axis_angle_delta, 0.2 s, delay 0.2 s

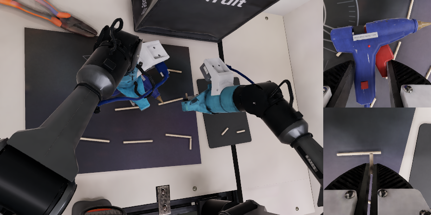R 297 -223 56, 17 7 -98, 19 -98 -4, 3. L 334 -44 58, -1 -37 -93, -89 -42 18, 45. Camera 153 195 720, 17 -44 -88, -9 -90 43

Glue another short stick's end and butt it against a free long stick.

right position: 4.3 -0.5 -1.2; rotation: -0.14 0.61 -0.78 16.1; gripper: 0.0
left position: 0.0 0.0 0.0; gripper: 0.0
